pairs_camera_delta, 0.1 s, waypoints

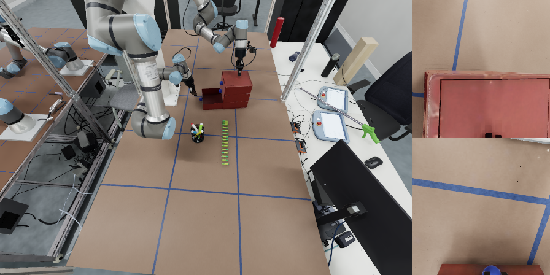R -85 -335 1360, 30 53 79, -9 -81 57, 16. L 238 -456 1273, 4 87 49, 9 49 -87, 8. Camera 1009, 0 -58 -82

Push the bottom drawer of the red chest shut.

R: position x=+1 y=+14 z=+17 rotation rx=-0.2 ry=+0.2 rz=+0.2 grip=-1 | L: position x=-1 y=-1 z=+0 rotation rx=+0.3 ry=+0.1 rz=+0.1
